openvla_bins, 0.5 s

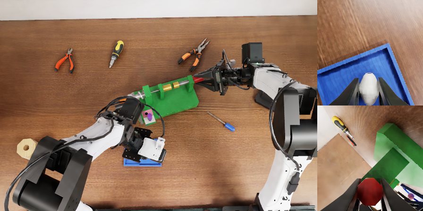R 136 -91 893, -88 0 47, 22 89 41, 22. L -27 158 861, 47 49 74, -36 87 -34, 21. Camera 883, -1 -36 -93

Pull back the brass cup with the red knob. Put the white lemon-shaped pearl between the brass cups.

139 124 130 128 128 128 23 121 110 73 129 122 107 19
